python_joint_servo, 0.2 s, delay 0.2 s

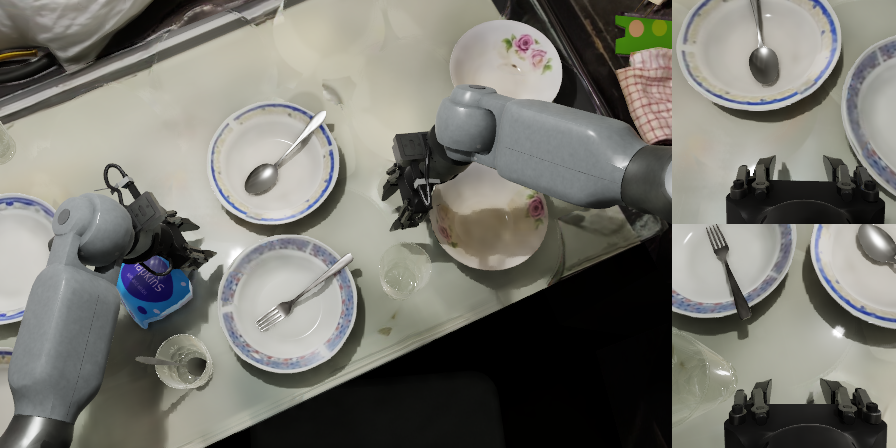R joints 26 70 -98 67 54 -17 -46, 513 -25 51, -10 30 -95, 99 14 -6, 57. L joints 38 -43 -1 -79 7 33 64, 491 289 43, 20 -38 -90, -87 -50 2, 56. Camera 137 96 1249, 29 -2 -96, -8 -100 0
right.servo_j([0.452, 1.217, -1.718, 1.163, 0.936, -0.290, -0.804])
right.gripper.move(0.057)
left.servo_j([0.657, -0.756, -0.023, -1.384, 0.114, 0.572, 1.126])
left.gripper.move(0.056)

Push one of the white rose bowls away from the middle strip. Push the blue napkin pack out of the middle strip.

right.servo_j([0.487, 1.098, -1.754, 1.313, 0.893, -0.299, -0.753])
right.gripper.move(0.056)
left.servo_j([0.744, -0.695, -0.070, -1.444, 0.088, 0.554, 1.098])
left.gripper.move(0.055)
